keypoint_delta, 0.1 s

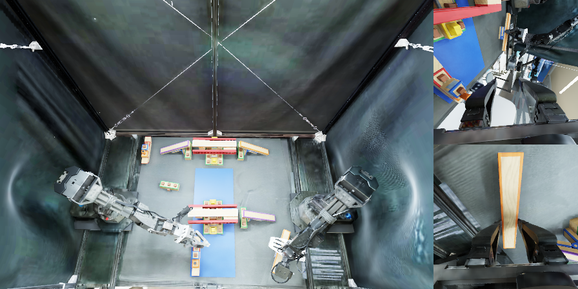R 298 1185 81, 1 100 1, -92 1 39, 31. L -42 1061 85, 88 39 -26, 42 -91 4, 44. Camera 1233, 1 89 45, 100 -1 0

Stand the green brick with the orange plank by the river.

R500500500471500512529500488 L500500500502496500498504500
